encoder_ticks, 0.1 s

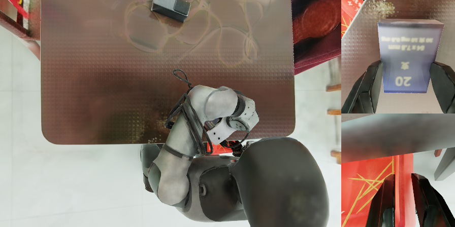R joints 39 -7 -8 -5 16 0 34, 67 -206 -75, 70 20 -69, 1 -96 -27, 16. L joints -119 0 -108 10 6 -34 -53, 149 -88 45, 0 1 -100, 72 69 0, 50. Camera 133 227 728, 5 -20 -98, 2 -98 20
2497,1966,1957,1992,2232,2052,2438,16,695,2051,821,2165,2116,1663,1446,50

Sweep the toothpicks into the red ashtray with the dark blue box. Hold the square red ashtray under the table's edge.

2497,1966,1957,1992,2232,2052,2438,1,692,2143,815,2027,2057,1821,1414,39
